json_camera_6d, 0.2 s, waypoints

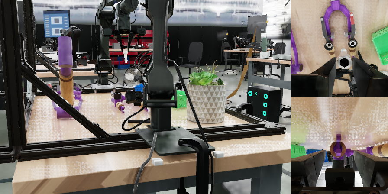R -9 25 1248, -31 37 87, -93 7 -36, 49. L -88 -207 1337, 5 100 -2, 99 -5 15, 20. Camera 269, 0 -98 -17
{"right": {"position": [-0.009, 0.025, 1.248], "rotation": [0.194, 0.925, -0.326, -0.930, 0.067, -0.361], "gripper": 0.049}, "left": {"position": [-0.088, -0.207, 1.337], "rotation": [-0.147, 0.030, 0.989, 0.988, -0.047, 0.148], "gripper": 0.020}}

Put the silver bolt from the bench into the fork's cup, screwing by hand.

{"right": {"position": [-0.011, 0.026, 1.255], "rotation": [0.192, 0.924, -0.330, -0.933, 0.067, -0.355], "gripper": 0.049}, "left": {"position": [-0.087, -0.208, 1.337], "rotation": [-0.140, 0.028, 0.990, 0.989, -0.039, 0.141], "gripper": 0.000}}
